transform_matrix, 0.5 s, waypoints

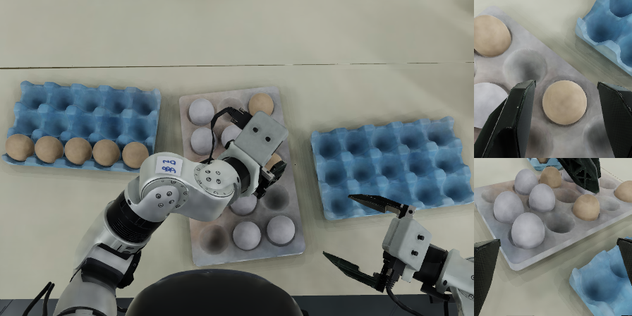R 199 -149 96, 45 85 -28, 89 -45 9, 82. L 309 -49 83, 55 -51 -66, -68 -74 1, 42. Camera 65 -3 725, 35 0 -94, 1 -100 0
right matrix: 0.045 0.890 0.454 0.199 0.290 -0.447 0.846 -0.149 0.956 0.093 -0.278 0.096; gripper: 0.082
left matrix: 0.489 -0.678 0.549 0.309 -0.445 -0.735 -0.511 -0.049 0.751 0.006 -0.661 0.083; gripper: 0.042

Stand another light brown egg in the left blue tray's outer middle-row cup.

right matrix: 0.045 0.889 0.455 0.199 0.290 -0.448 0.846 -0.149 0.956 0.093 -0.278 0.096
left matrix: 0.497 -0.681 0.538 0.306 -0.460 -0.733 -0.502 -0.048 0.735 0.002 -0.678 0.079; gripper: 0.041
